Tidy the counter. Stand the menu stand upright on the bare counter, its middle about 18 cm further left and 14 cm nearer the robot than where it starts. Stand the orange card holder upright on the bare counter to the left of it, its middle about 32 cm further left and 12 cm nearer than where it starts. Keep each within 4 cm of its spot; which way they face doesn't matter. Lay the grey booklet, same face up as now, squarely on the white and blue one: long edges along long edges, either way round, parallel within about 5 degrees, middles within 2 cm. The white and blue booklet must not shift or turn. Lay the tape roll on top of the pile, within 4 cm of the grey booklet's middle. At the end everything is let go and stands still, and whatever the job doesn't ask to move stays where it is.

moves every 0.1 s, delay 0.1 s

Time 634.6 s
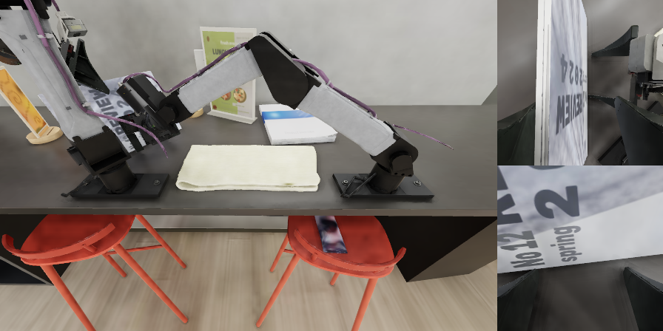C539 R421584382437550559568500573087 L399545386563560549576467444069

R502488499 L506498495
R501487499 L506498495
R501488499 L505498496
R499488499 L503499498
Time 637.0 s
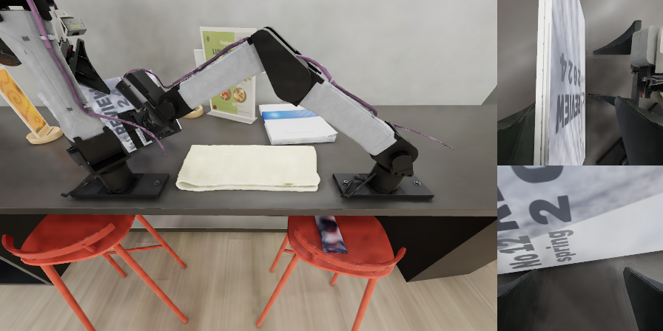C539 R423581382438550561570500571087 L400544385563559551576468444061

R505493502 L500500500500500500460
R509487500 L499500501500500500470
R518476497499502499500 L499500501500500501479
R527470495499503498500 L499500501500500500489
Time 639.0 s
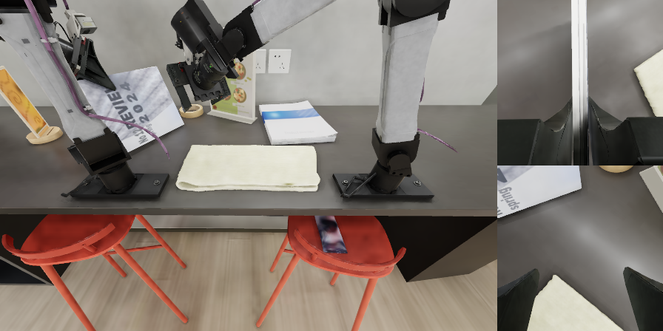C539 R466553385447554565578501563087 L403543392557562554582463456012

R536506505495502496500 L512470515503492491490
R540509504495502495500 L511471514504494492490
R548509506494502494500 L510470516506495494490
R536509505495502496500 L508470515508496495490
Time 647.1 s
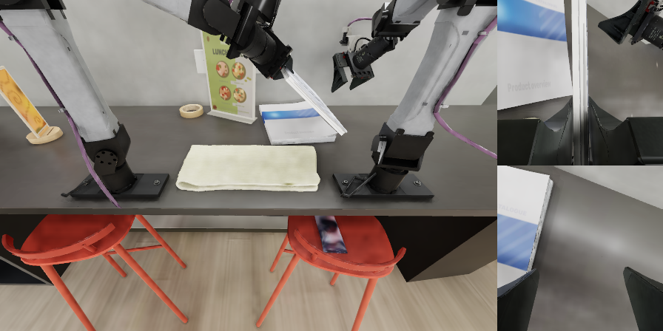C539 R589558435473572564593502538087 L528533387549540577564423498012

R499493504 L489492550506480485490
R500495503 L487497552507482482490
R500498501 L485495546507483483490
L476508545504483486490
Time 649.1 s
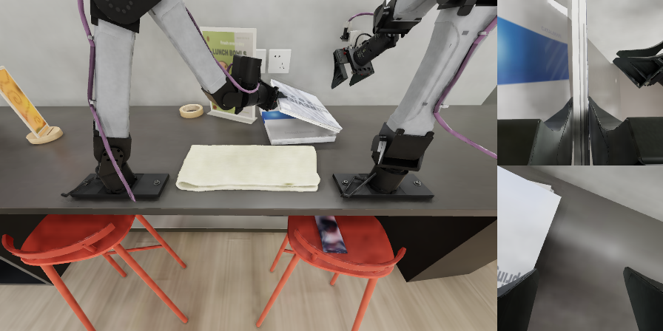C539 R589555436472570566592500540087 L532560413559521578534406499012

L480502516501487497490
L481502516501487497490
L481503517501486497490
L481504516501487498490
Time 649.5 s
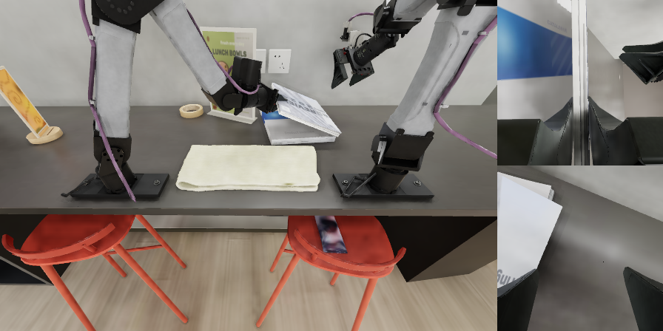C539 R589555436472570566592500540087 L532561412560523576536407500012

L481507515501487499490
L482506515501487499490
L482506515501487499490
L481505515501487499490
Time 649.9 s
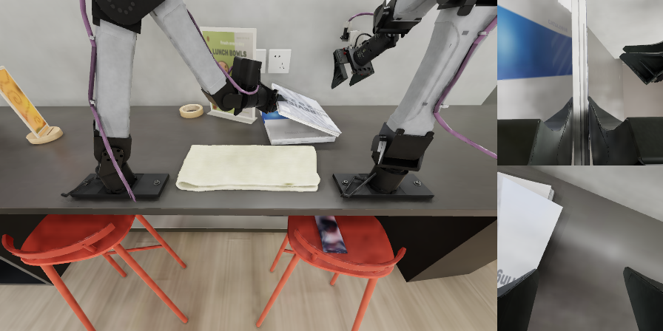C539 R589555436472570566592500540087 L532562412561523576535406501012

L482505515501487499490
L482505515502487499490
L482505515502487499490
L482505515502487500490
L483503514501488501490
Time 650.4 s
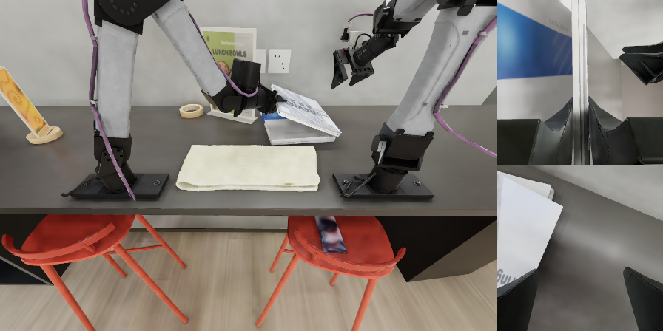C539 R589555436471570565592501540087 L532563412561523576534406501012

L484502514502489502490
L485501514502489502490
L486501513502489502490
L487501513502490502490
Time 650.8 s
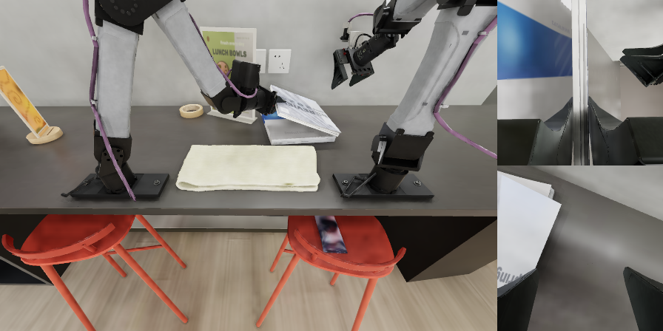C539 R589555436471570565592501540087 L531563413560523577533406502012

L488501511502491502490
L490501509501493501490
L492502507500495501490
L494503505500496501490
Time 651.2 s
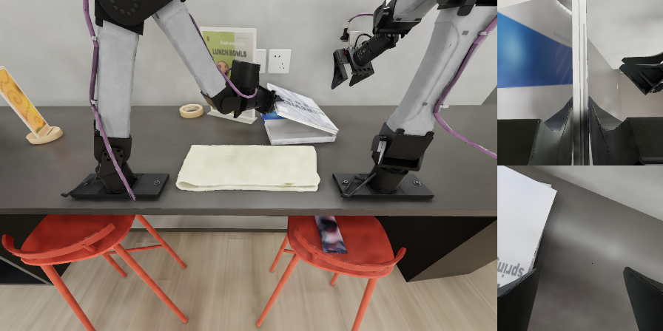C539 R589555436471570565592501540087 L530562414556521580534406502012

L495503504500497501490
L495503504
L496503503
L497503502
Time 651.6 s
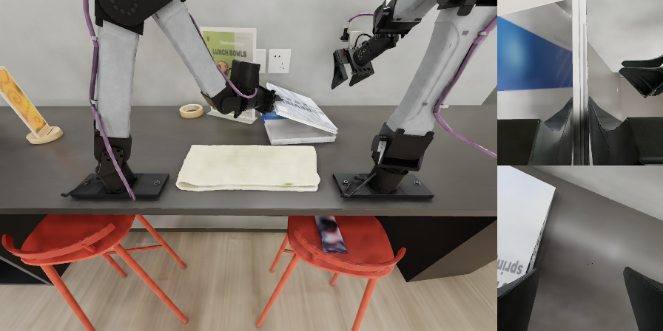C539 R589555436471570565592501540087 L529562415554521581534406502012

L497503502
L497503501
L498503501
L498502501
L498502501
L498502501
L508500492500505500540
L518497482500512500540
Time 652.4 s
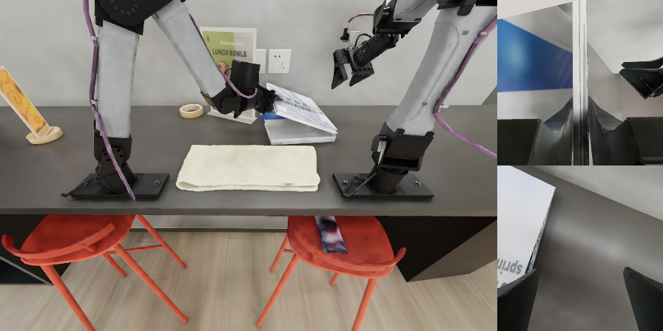C539 R589555436472570565592500539087 L529562415554521582534406502012

L523500479500513504540
L529504473500514508530
L530508473500513513523
L532505475501512515509
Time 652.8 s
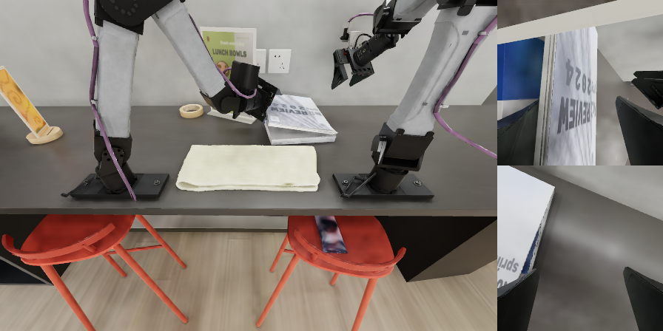C539 R589555436472570565592500539087 L525566417547527584541409506076

L529500476502512512500
L525498476503512509500
L516497476503512506500
L509496475502512504500
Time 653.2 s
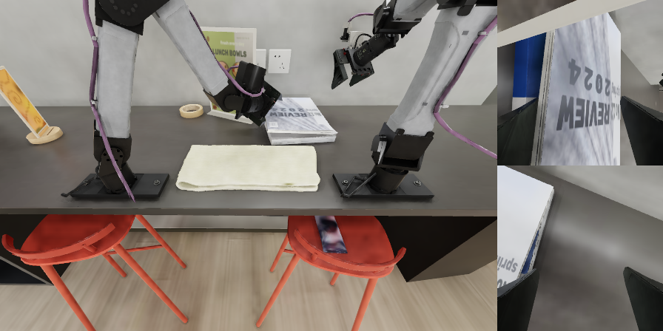C539 R589555436472570565592500539087 L524570417540533585554416507081

L499497470501512504500
L491499466500512505500
L486499463499513507500
L484497463498514508500
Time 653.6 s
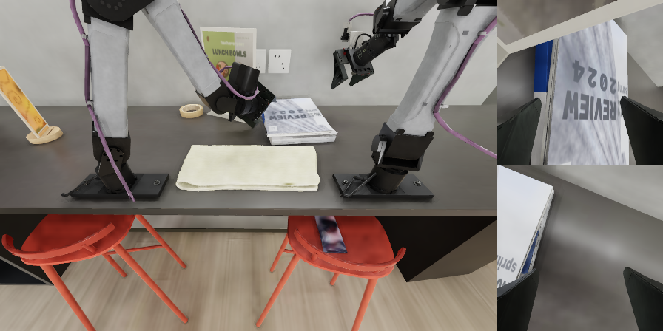C539 R589555436472570565592500539087 L517570414538532587556418506081

L491500467497515508500
L488501470496515511500
L484502470495516513500
L484500470495516512500
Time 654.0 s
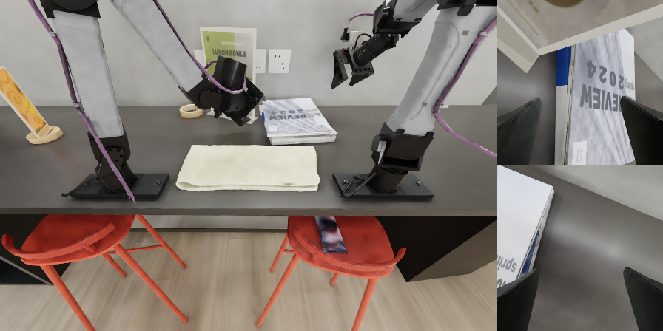C539 R589555436472570565592500539087 L508568410535535587561421507081

L485496473496518512500
L483499475495519513500
L484500477495519513500
L485501482494520513500
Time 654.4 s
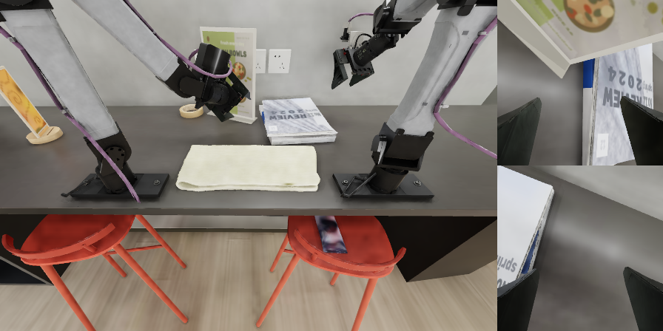C539 R589555436472570565592500539087 L492564408529542586571431510081

L485504486494520514500
L487505488494520513500
L489506490494521512500
L489506494494522512500
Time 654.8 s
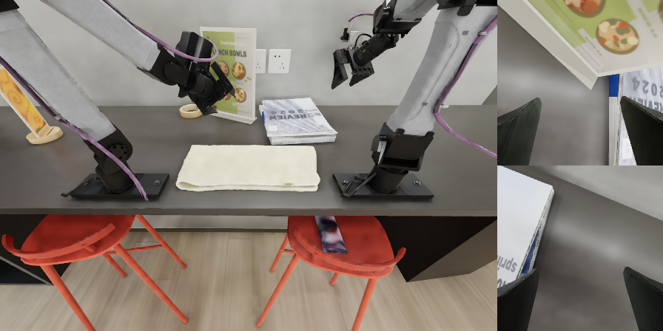C539 R589555436472570565592500539087 L478562411523548585580441512081

L491505496494522511500
L493501499495522511500
L495496502496523510500
L497491506497523509500
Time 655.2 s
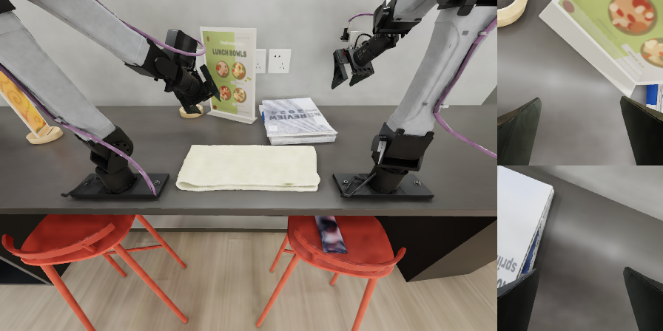C539 R589555436472570565592500539087 L464566415517556581588454514081

L497490508497523508500
L497492510497523508500
L498495510497522508500
L500502512497522509500
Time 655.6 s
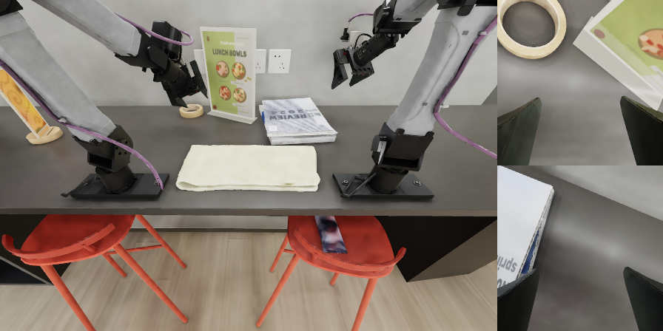C539 R589555436472570565592500539087 L451563421511560579593465513081

L500506515496522509500
L500507516496521509500
L501508519496519509500
L502510521497518508500
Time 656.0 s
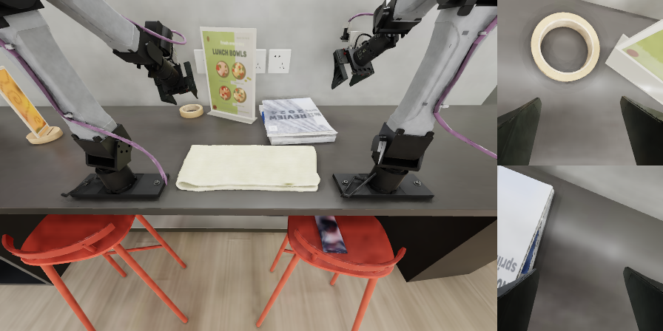C539 R589555436472570565592500539087 L440565428505563578597478511081

L501512524497517508500
L510509518498517505500
L512506519499516504500
L513506519499515503500
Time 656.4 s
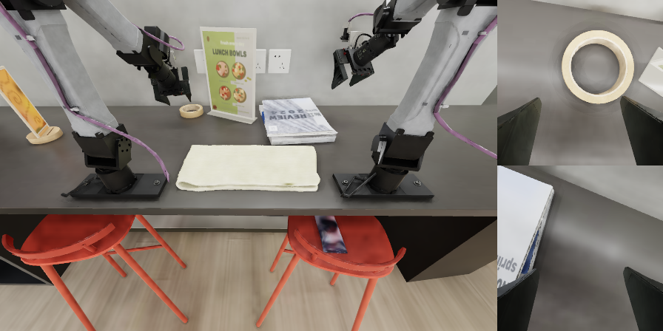C539 R589555436472570565592500539087 L432569435499565576599489511081

L511507521499514503500
L512508518498514503500
L514506515498514502500
L516503514499513501500
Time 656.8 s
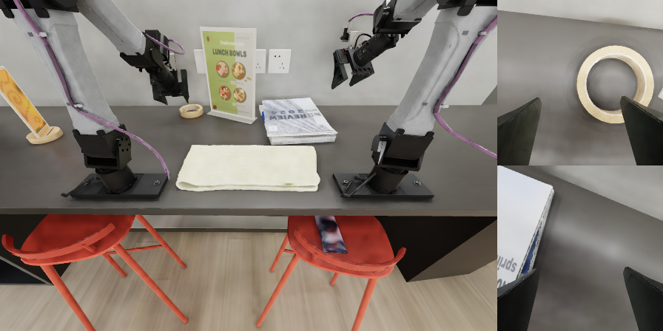C539 R589555436472570565592500539087 L427572440495566575599496511081

L517502512499513500500
L519502511499512500500
L519502510499512499500
L520502511499512499500
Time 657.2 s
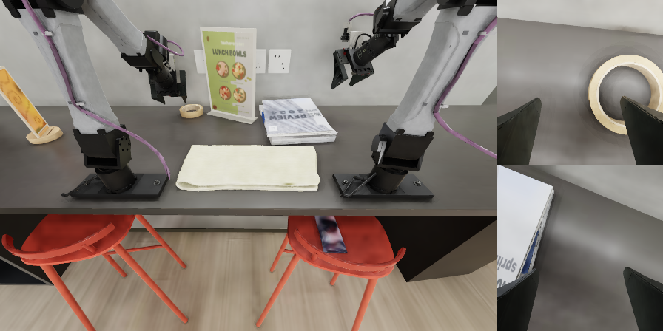C539 R589555436472570565592500539087 L424572442491565575599500512081

L519502511499512499500
L521502510499513498500
L523502508499513498500
L526502507499513497500
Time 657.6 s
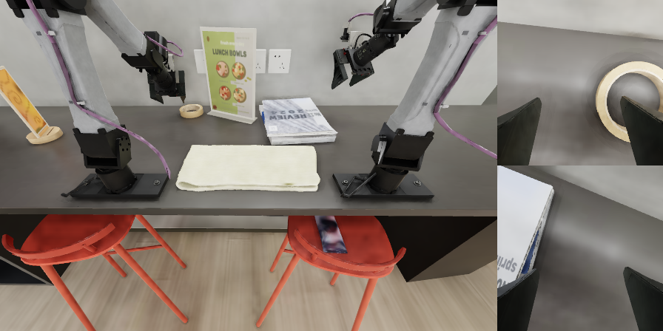C539 R589555436472570565592500539087 L422572444488565575599502513081

L527501506499513496500
L528502506499514496500
L528501506499514496500
L528502504499513496500
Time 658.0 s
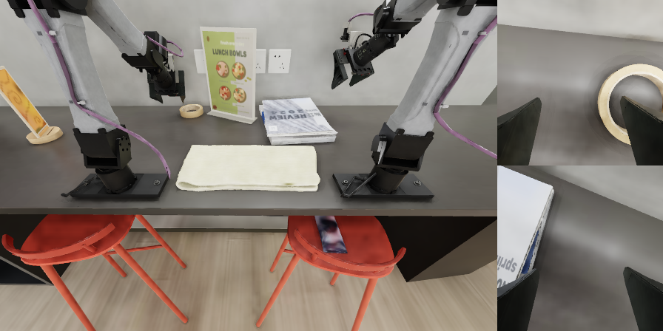C539 R589555436472570565592500539087 L421572444488565575599503513081

L524502502499511496500
L520502500499509496500
L514502500499507496500
L509501500499504497500
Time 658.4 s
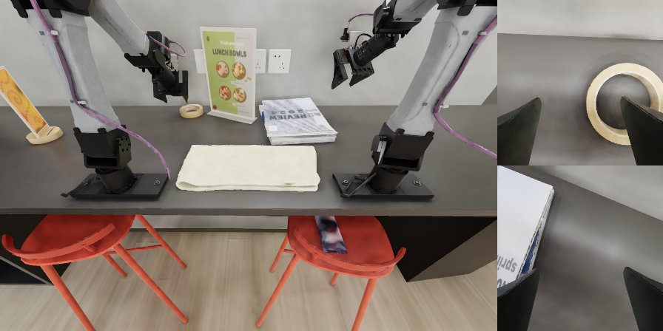C539 R589555436472570565592500539087 L425572446494565576600502506081

L505501499
L502501499
hold
hold
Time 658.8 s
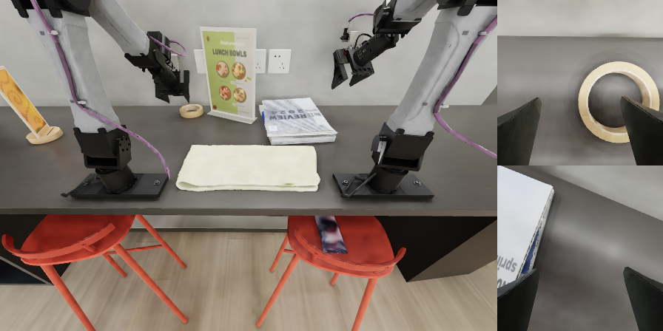C539 R589555436472570565592500539087 L427573446499565576600500502081

hold
R494500496500501500460 L500501499500499500460
R488501491499502500460 L500502499500499500460
R478502484499504500460 L500504498500500500478
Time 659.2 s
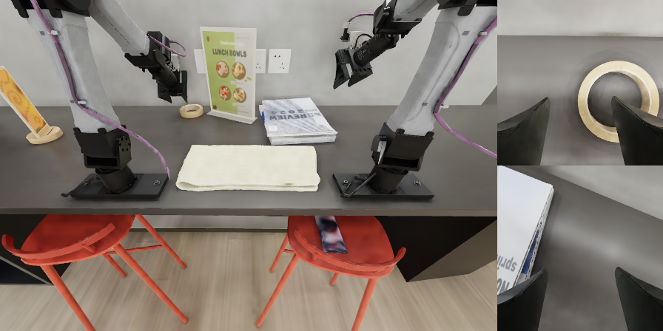C539 R589555435472570566592500539059 L427573446499566575600500502052

R467503479498505501460 L500506498
R468504478498506501468 L500507497
R469505479497508501488 L500512497
R470506478497509501500 L500517496
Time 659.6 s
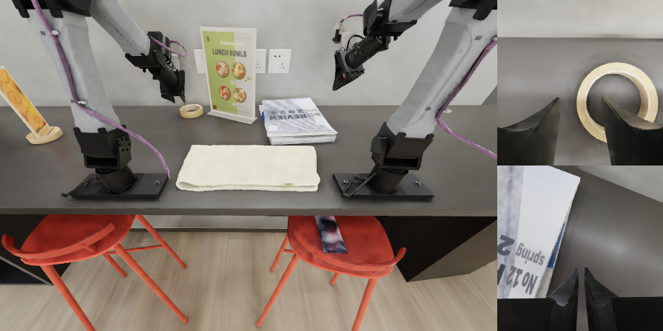C539 R580555430473570566593500538006 L428573446499565576600499502041

R468507476497509501500 L500521495
R469507476497510500500 L500526493497500500500
R469506476497510500500 L499529493497500500500
R470507477497511500500 L499530493497500500500
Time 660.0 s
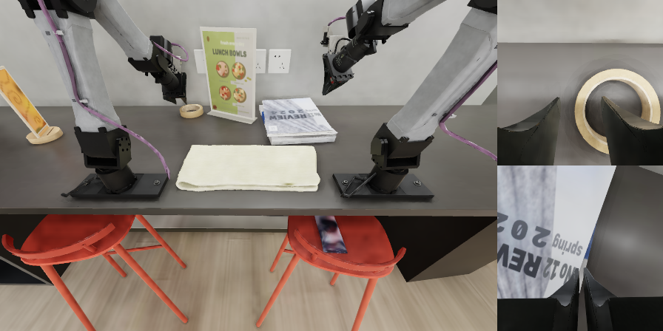C539 R567557420476572565594501534004 L428576448499563577600499502041

R471507477497511500500 L499527492496499500500
R471507476497512500500 L499523491496500500500
R472508476497512500500 L499519492
R472508475497512500500 L499515492
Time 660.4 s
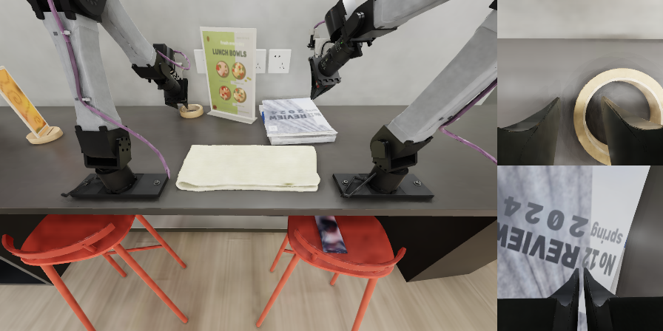C539 R555558412479573565596502529004 L428581449499564577600499502041

R472508475497513500500 L499514490
R473508476497513499500 L498512490
R472507478498513499500 L498511490
R471507481499513499500 L499511490
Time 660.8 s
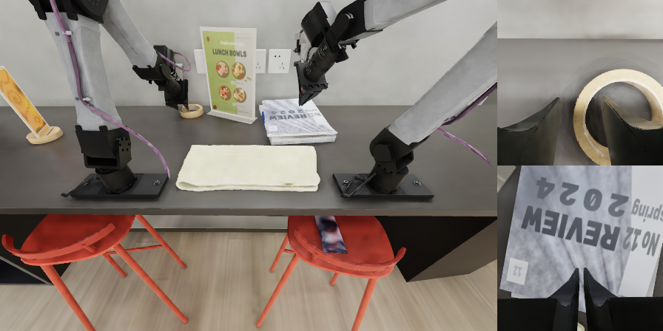C539 R544560404482575564597502525004 L428581449499564577600499502041

R470507484499513500500 L498511490
R466505490500513500500 L498508493
R461502496501513501500 L499504496
R460502499502513501500 L499502498
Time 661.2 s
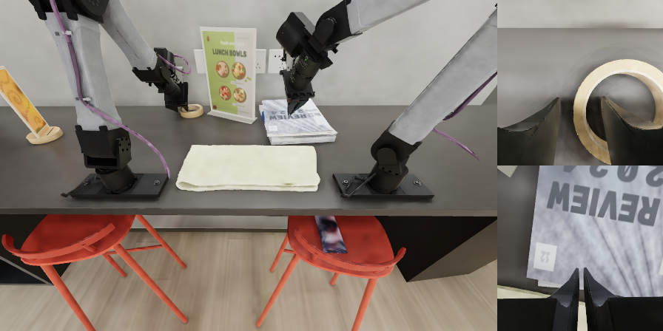C539 R532564394488578561598501518004 L428584447499565576600499501041

R463503501502512501500 L499502498
R468502503502511501500 L499502498
R472501504502509501500 L500502498
R476501504502508501500 L500502498
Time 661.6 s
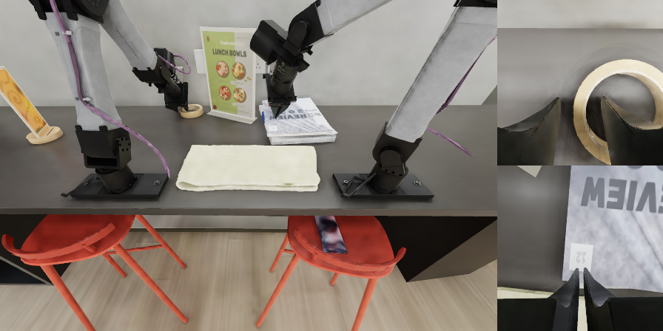C539 R522566392492579561599501511004 L428584447499565576600499501041

R479501504502506501500 L500502498
R484500504502505500500 L500502498
R486500504502504499500 L500502498
R486500504502504499500 L500502498
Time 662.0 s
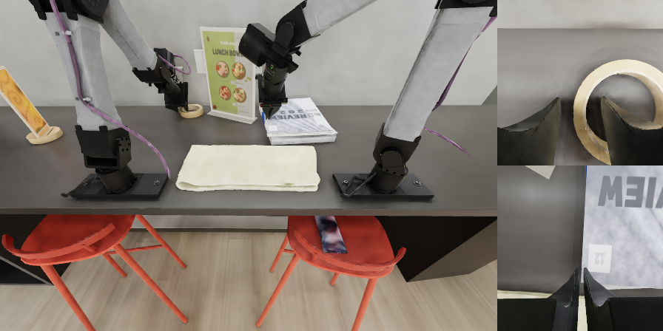C539 R516567392494579561600502506004 L428584447499565576600499501041

R486501503502503499500 L500502498
R487502503502503499500 L500502498
R487502503502503499500 L500502498
R489501503502503499500 L500502498
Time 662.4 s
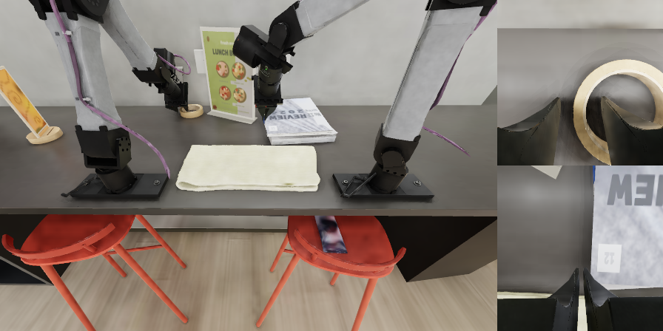C539 R513567392495579561600503504004 L428584447499565576600499501041

R492500503 L500502498
R494499504 L500502498
R494499504 L500502498
R494500504 L500502498
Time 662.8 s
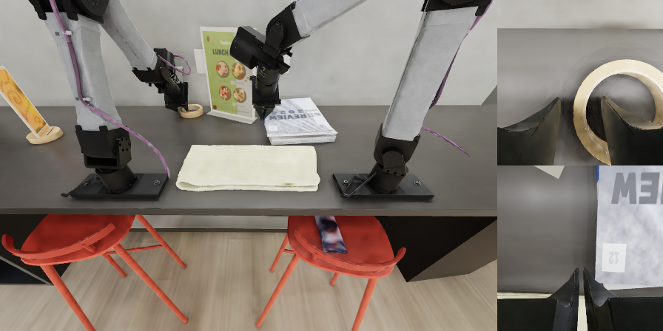C539 R512567392496579561600503503004 L428584447499565576600499501041

R494500504 L500502498
R497500503 L500502498
R498500502 L500502498
L500502498
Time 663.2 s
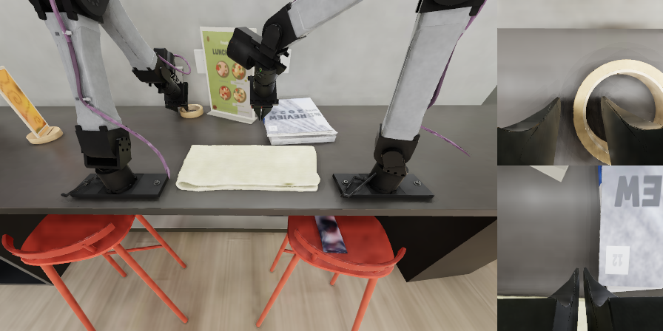C539 R511567393497578562600502502004 L428584447499565576600499501041

L500502498
L500502498
L500502498
L499502498
R500503499 L498488505504499501460
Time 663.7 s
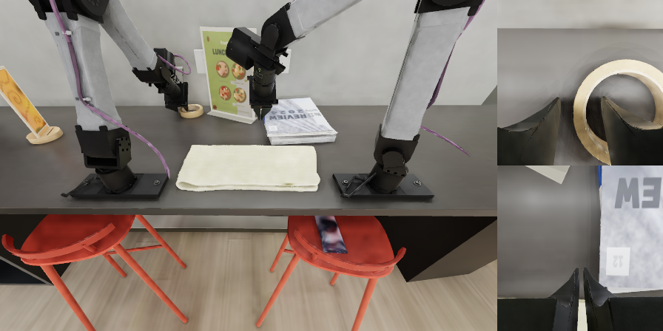C539 R511567393498578563600502502004 L428584447499565576600499501041

R500506499 L496475512508498502460
R501507499 L496471514509498502482
R501516498 L496472514508498502486
R503525497 L496472513508498502486
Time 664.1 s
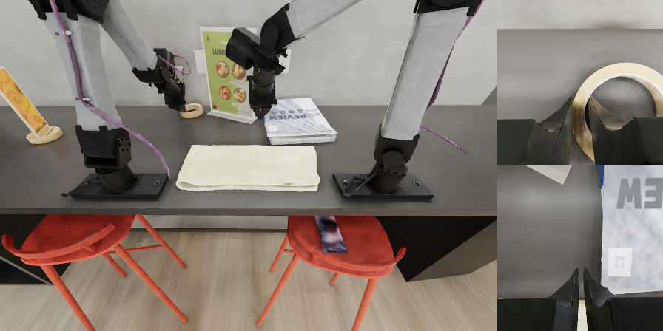C539 R510567393497577563600503502004 L428584447500565576600499501016

R508533494498499498500 L496467512508498502486
R512535492497500496500 L495461510508498502490
R515527493497500497500 L498449502509499502490
R516520494498500497500 L502437497510500501490
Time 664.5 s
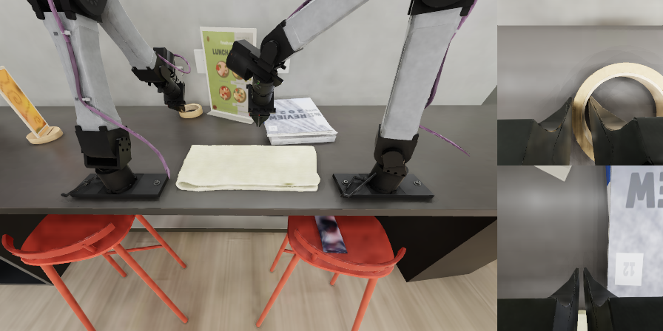C539 R509574393496577563600504502004 L428582446499566575600500501016

R515514495 L501442500510500501490
R515509496 L510453492508502501490
R516506497 L517465483504504501490
R517505497 L523467475503506501490
